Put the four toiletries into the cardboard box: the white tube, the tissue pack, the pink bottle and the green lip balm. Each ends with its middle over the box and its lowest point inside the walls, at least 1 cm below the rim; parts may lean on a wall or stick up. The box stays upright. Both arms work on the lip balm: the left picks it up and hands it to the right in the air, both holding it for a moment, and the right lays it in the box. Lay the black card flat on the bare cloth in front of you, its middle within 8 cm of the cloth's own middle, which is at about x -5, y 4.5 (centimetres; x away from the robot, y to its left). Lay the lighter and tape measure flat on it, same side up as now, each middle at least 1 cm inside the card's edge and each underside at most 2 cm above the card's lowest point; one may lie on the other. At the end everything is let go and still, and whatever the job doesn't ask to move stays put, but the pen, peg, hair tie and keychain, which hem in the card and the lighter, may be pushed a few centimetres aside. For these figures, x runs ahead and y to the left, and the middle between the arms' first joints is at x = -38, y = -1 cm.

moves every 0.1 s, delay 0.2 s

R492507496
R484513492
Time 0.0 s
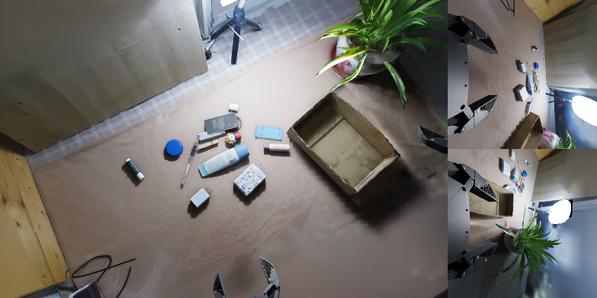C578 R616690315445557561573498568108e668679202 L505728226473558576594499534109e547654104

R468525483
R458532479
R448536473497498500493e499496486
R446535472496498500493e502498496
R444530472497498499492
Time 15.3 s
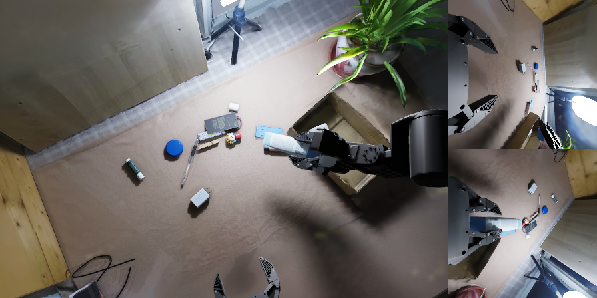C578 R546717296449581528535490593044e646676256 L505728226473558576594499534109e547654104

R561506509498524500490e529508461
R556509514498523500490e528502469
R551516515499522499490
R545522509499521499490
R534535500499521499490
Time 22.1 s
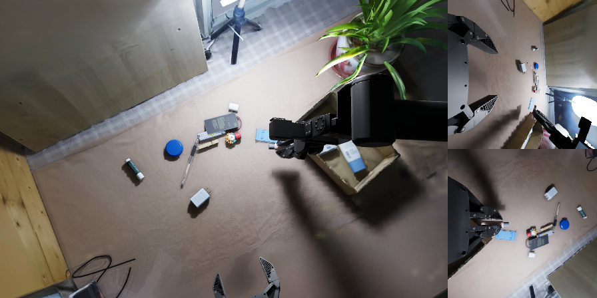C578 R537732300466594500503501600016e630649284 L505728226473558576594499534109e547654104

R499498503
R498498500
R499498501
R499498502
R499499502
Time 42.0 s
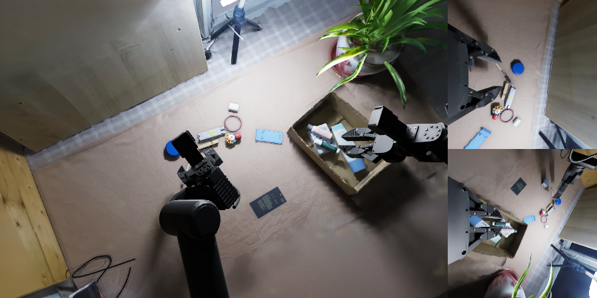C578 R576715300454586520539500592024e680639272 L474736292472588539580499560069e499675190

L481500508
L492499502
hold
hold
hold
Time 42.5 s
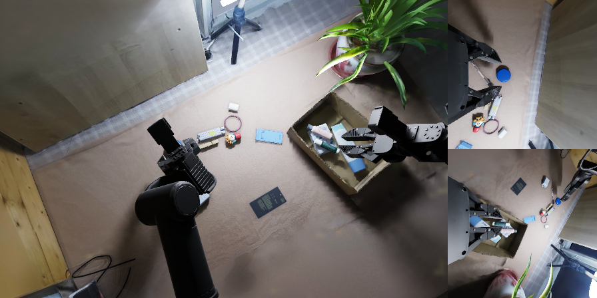C578 R576715300454586520539500592024e680639272 L463736298471588538579499561068e494667198

L496509504
L494519509
L496522510
L498520511
L497516508
L497513506
L498508503500499500470
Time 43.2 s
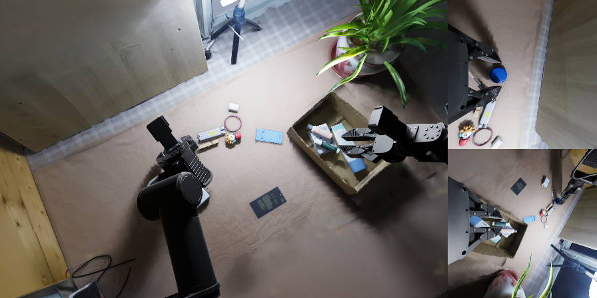C578 R576715300454586520539500592024e680639272 L460744302471588538579500561068e494665203

L500503502500499500470
L501500501500500500478
L501500500499500500488
L501500500499500500488
L501500500500500500488
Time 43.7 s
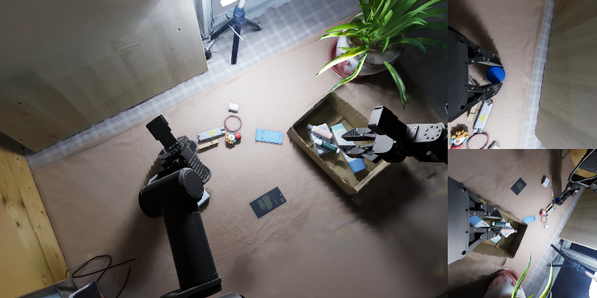C578 R576715300454586520539500592024e680639272 L459747303471588538579500562051e495664205

L501489500
L501477499
L505465497
L510461493
L507476496e494502491
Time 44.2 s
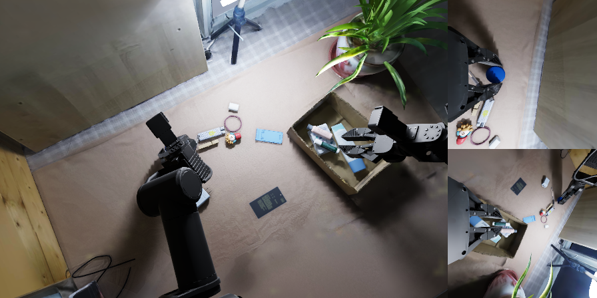C578 R576715300454586520539500592024e680639272 L461741303471588537579500562051e494664204

L501493500e494498496
L497501498
hold
hold
hold
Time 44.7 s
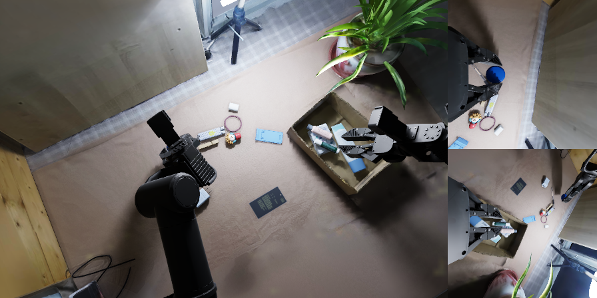C578 R576715300454586520539500592024e680639272 L463733301471588538579500561051e493665201

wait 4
L509500495
L518499490
L534502480500502499490
L545504472500503499490
L549508464500503499490
L549509460
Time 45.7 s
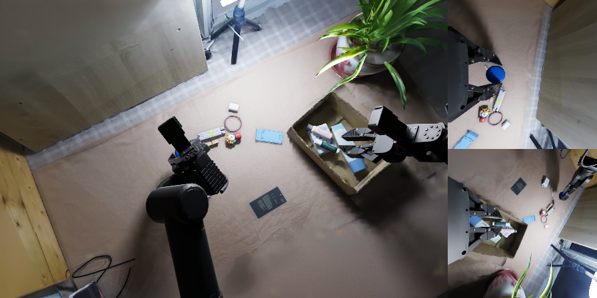C578 R576715300454586520539500592024e680639272 L471732296471588538579500561051e496671194

L548510459500502500490
L549510460
L552510463500503499490
L556509466500503499490
L556508469500502499490
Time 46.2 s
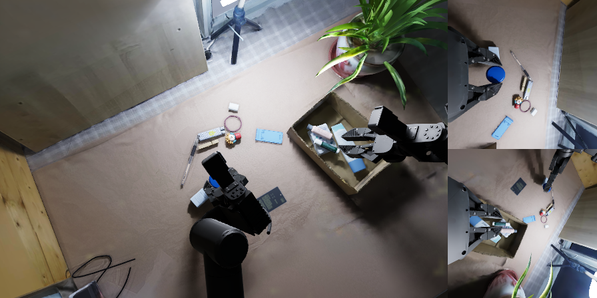C578 R576715300454586520539500592024e680639272 L495736276472588539581500559051e506682174

L557508471500503499490
L544510475500503499490
L534512480500503499490
L519516488
L510520494
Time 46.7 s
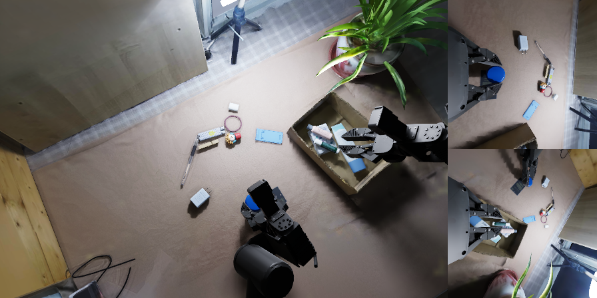C578 R576715300454586520539500592024e680639272 L519740262473588540583500555051e517686160

L503513497499500500514
L502505498499500500510
L501501500500500500507e496499500
Le495499500
hold
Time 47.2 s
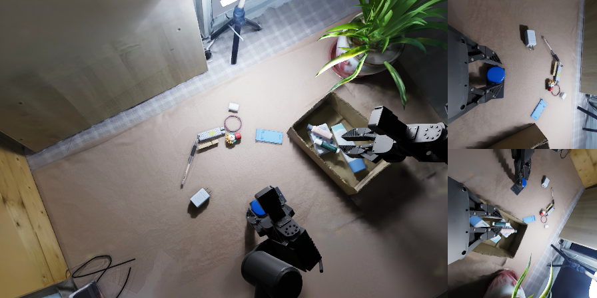C578 R576715300454586520539500592024e680639272 L522746260474588540584500555060e519686157

hold
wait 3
L498490501
L496481501
L484482509501504500500
L474489514500508499500
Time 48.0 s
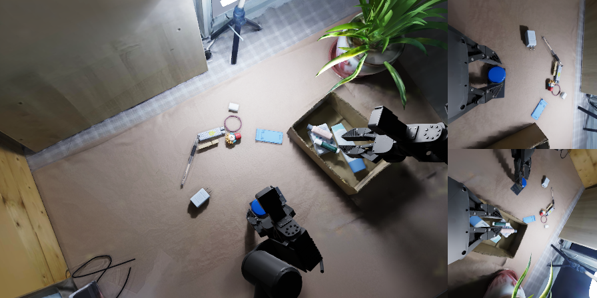C578 R576715300454586520539500592024e680639272 L522744260474588539584500554060e516685158

L463493530500508501511
L461494544500508501511
L464493554500507500516
L465492559500506501511
L468492560500506501514
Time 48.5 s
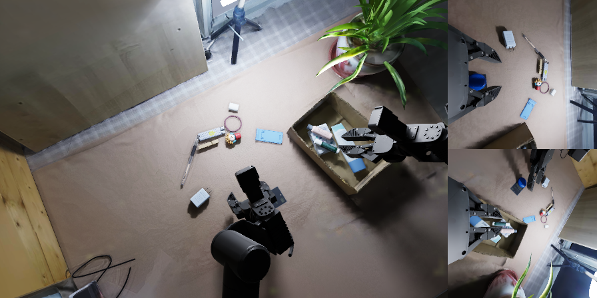C578 R576715300454586520539500592024e680639272 L509740273481589542591499542070e506682171

L467492558500506500509
L466493557500505500509
L468493557500504501505
L476494547
L482494538
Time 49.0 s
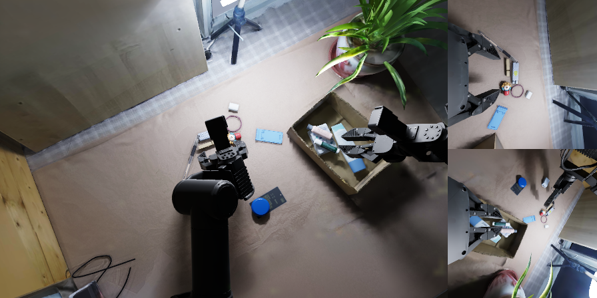C578 R576715300454586520539500592024e680639272 L493738302486589543595499533087e497669198

L491497520
L497497507
hold
hold
hold
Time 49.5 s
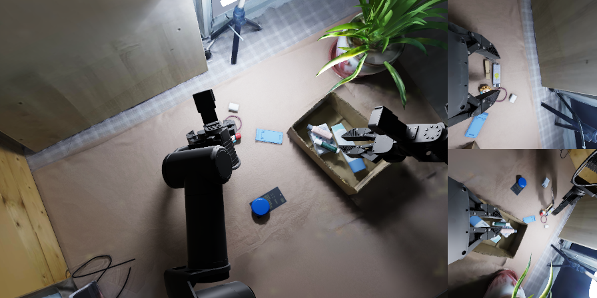C578 R576715300454586520539500592024e680639272 L487737314486589543595500532088e497659213

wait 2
L499510506500501500500
L498520513
L497524513
L497523513
L496519510
L497515507
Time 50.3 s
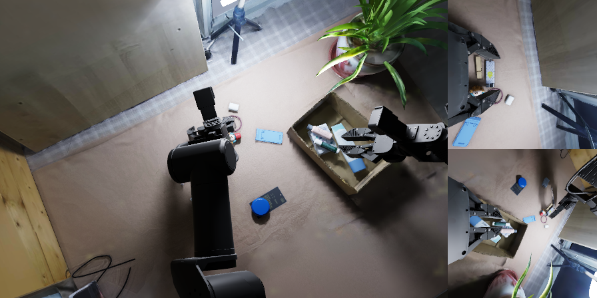C578 R576715300454586520539500592024e680639272 L487745320487589544595499531088e501656218

L498508499
L500502491
L501502487
L503502488
L504503489
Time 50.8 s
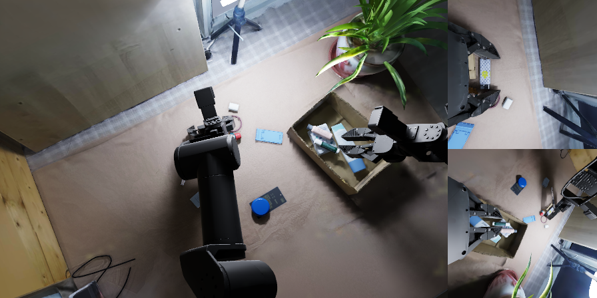C578 R576715300454586520539500592024e680639272 L486749321486589544595500531088e505654222

L503503489e487507486
L501501491e488503489
L497499493
L499499496500501501483
L500500497500500500483
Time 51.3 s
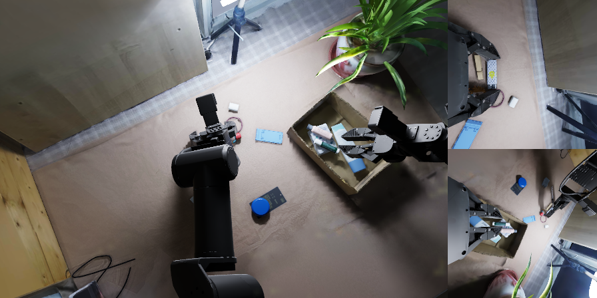C578 R576715300454586520539500592024e680639272 L488749317486589544595500531089e500657216

L499501498500500500486
L498502497499500500492
L496498503499500500492
L495493509499500500492
L497481509
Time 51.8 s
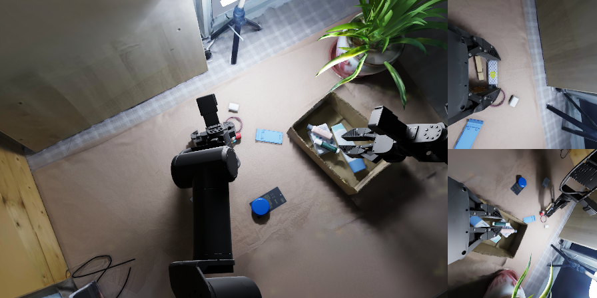C578 R576715300454586520539500592024e680639272 L488748317486589544595500530080e499658216

L499470508
L503465501
L506464494
L506480495
L502494499
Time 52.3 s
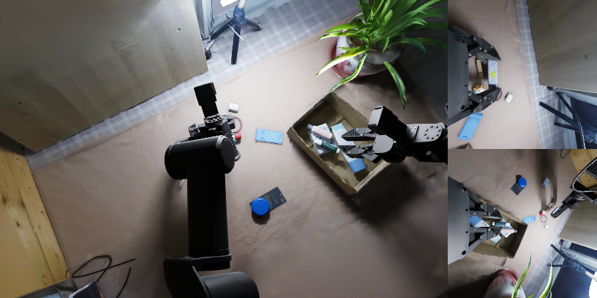C578 R576715300454586520539500592024e680639272 L488736318486589543595501530080e498654217

hold
hold
hold
hold
hold
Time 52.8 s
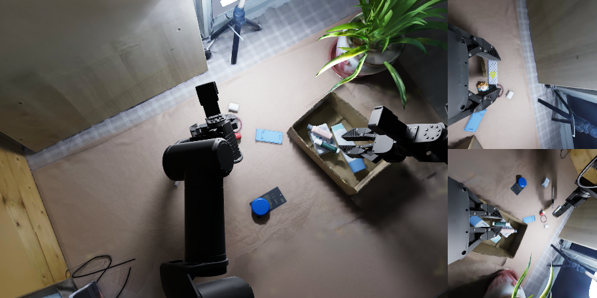C578 R576715300454586520539500592024e680639272 L489733318486589544595500530080e495656214

hold
L508498491500506500490
L516496481500513500490
L526500471500519500490
L533503466500523500490
L540512460500525500490
L543519457500524501490
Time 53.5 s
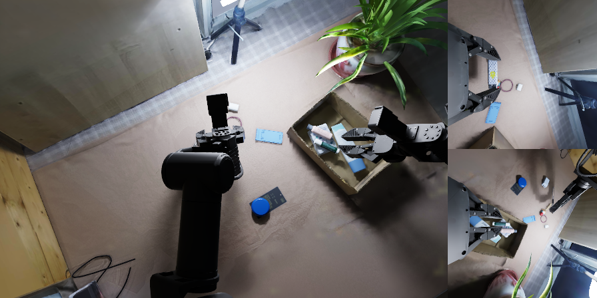C578 R576715300454586520539500592024e680639272 L496732309496589546600499510080e490658206

L549521456499524501490
L552518457499525500490
L552510459500525500490
L553505459500525500490
L546502463500525500490
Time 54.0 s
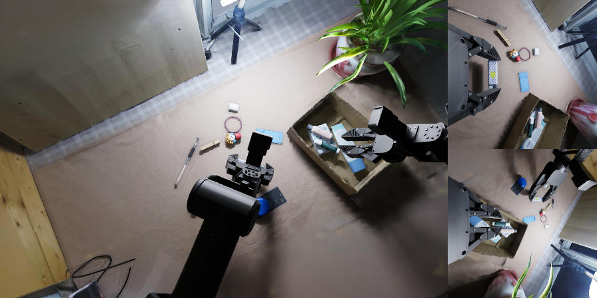C578 R576715300454586520539500592024e680639272 L519740288516589543594500466080e482659193

L536502467500525500490e492494493
L519505473500524500490e489489494
L511508476500523500490
L500515485501513501490
L500520492500504500490
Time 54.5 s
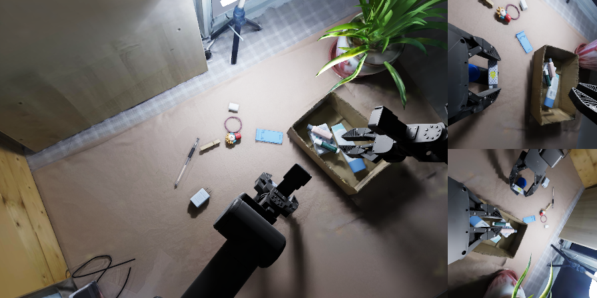C578 R576715300454586520539500592024e680639272 L538742271533589532570499429080e478656188

L500515495499501500514
L501506498499500500511
L503500501500501500508
hold
hold
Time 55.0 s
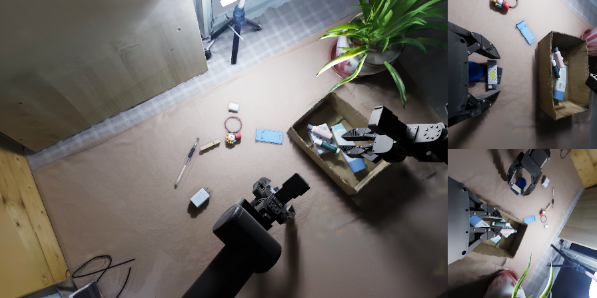C578 R576715300454586520539500592024e680639272 L537747268535589529565500424089e476655187

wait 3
L499490500
L499480499
L496464499
L492456497
L491460499
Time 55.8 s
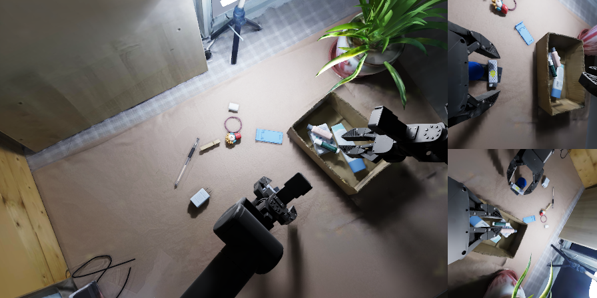C578 R576715300454586520539500592024e680639272 L538742267535589528564499423090e475653187

L493469498
L494473496
L493472497
L495482499e497497494
L498493501e500502495
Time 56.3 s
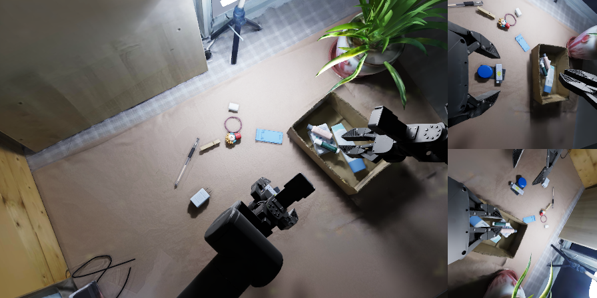C578 R576715300454586520539500592024e680639272 L534725265535589528564499423090e470646185

L501500498
hold
hold
hold
hold
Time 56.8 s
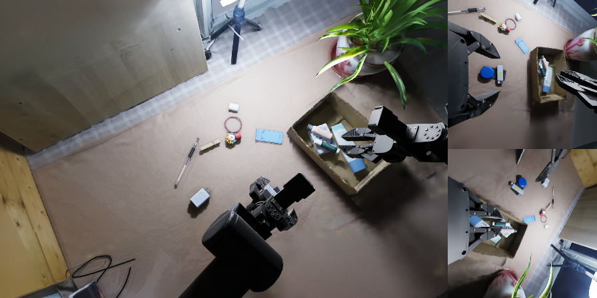C578 R576715300454586520539500592024e680639272 L533722265535589529564500423090e470646184

hold
hold
hold
hold
hold
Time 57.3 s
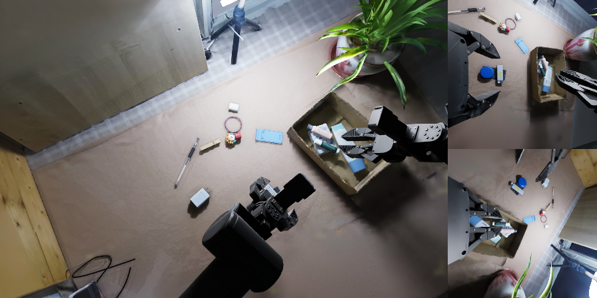C578 R576715300454586520539500592024e680639272 L533722265535589529564500423090e470646183

hold
hold
hold
hold
hold
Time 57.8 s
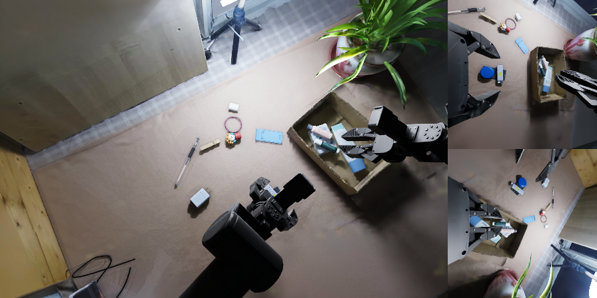C578 R576715300454586520539500592024e680639272 L533722265535589529564500423090e470646183

done
